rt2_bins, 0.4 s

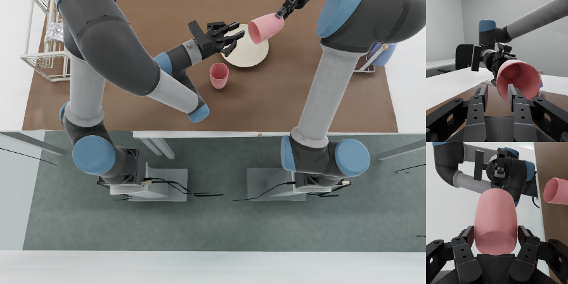R 471 -185 274, -75 66 -6, 16 9 -98, 60. L 427 -49 275, 50 -87 0, -87 -50 -1, 29. Camera -156 25 973, 26 1 -97, 1 -100 0

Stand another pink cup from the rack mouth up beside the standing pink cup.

0 128 128 128 128 128 128 194 141 106 128 128 128 128 167
